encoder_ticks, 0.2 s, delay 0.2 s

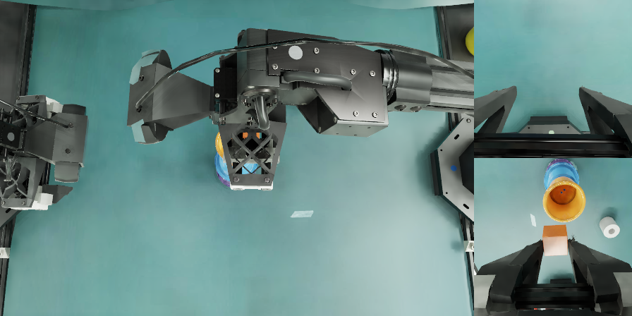R joints -1 21 -34 0 102 3, 2 -17 286, -1 -2 -100, 100 -3 -1, 24. L joints 0 -37 50 -1 58 3, -7 255 168, -1 -25 -97, -100 3 0, 66. Camera -133 4 790, 21 -1 -98, -1 -100 0
2039,2287,1657,2053,3209,2077,24,2046,1625,2622,2036,2709,2077,66

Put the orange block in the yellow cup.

2030,2306,1649,2053,3189,2070,13,2046,1625,2622,2036,2709,2077,66
